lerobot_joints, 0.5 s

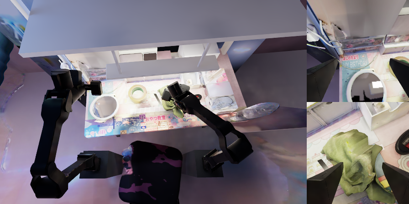R joints 32 94 62 -32 18 49, 354 -151 84, 53 -4 -85, -32 -93 -16, 64. L joints -1 70 73 -43 1 1, 354 303 270, 76 -2 -65, -4 -100 -1, 86. Camera -12 -2 902, 38 -1 -92, -1 -100 1
{"right_j1.pos": 32.1, "right_j2.pos": 93.8, "right_j3.pos": 62.5, "right_j4.pos": -31.6, "right_j5.pos": 18.3, "right_j6.pos": 49.3, "right_grip.pos": 74, "left_j1.pos": -1.0, "left_j2.pos": 70.0, "left_j3.pos": 73.0, "left_j4.pos": -43.3, "left_j5.pos": 0.6, "left_j6.pos": 1.4, "left_grip.pos": 100}

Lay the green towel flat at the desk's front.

{"right_j1.pos": 33.0, "right_j2.pos": 96.0, "right_j3.pos": 62.8, "right_j4.pos": -30.8, "right_j5.pos": 19.7, "right_j6.pos": 40.3, "right_grip.pos": 65, "left_j1.pos": -1.0, "left_j2.pos": 70.0, "left_j3.pos": 73.0, "left_j4.pos": -43.3, "left_j5.pos": 0.6, "left_j6.pos": 1.4, "left_grip.pos": 100}
